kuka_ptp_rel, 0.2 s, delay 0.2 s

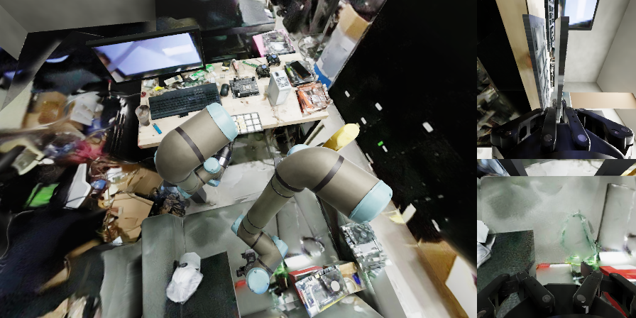R joints 229 -61 118 -147 -90 -50, -477 -69 -59, 0 -1 -100, 16 -99 1, 88. L joints -50 -61 158 -99 -28 -88, 213 3 46, 93 -38 -1, 1 0 100, 11. Camera -338 11 971, 39 -3 -92, -3 -100 2

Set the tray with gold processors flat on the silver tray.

L: PTP_REL {A1 0.14, A2 -0.05, A3 -0.02, A4 0.08, A5 0.14, A6 0.01}
L: GRIP(0.4)
